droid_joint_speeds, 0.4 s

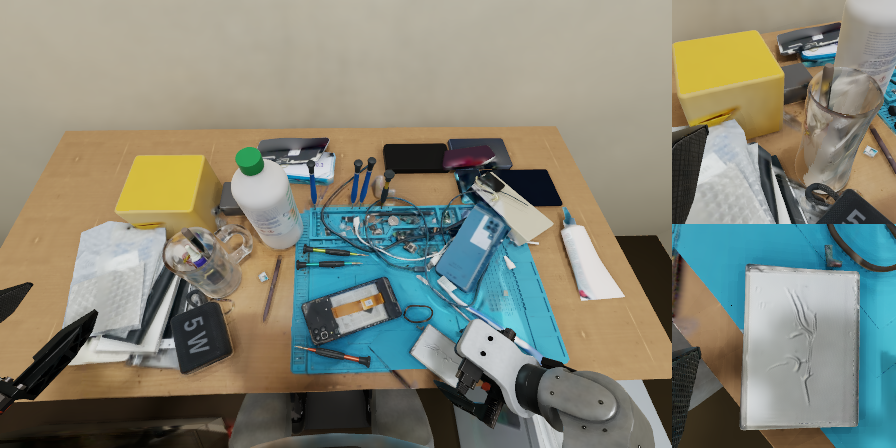R joints 34 -22 -13 -42 -24 32 70, 107 -183 41, 32 40 -86, 77 -64 -1, 82. L joints 16 17 73 -38 -20 45 -83, 164 280 210, 90 -35 -27, -36 -93 3, 82. Camera 100 1 501, 46 -3 -89, -3 -100 2

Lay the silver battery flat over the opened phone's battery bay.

[-0.01, 0.02, 0.04, 0.11, -0.01, -0.09, -0.07, 0.00, 0.00, 0.00, 0.00, 0.00, 0.00, 0.00, 0.00, 0.00]
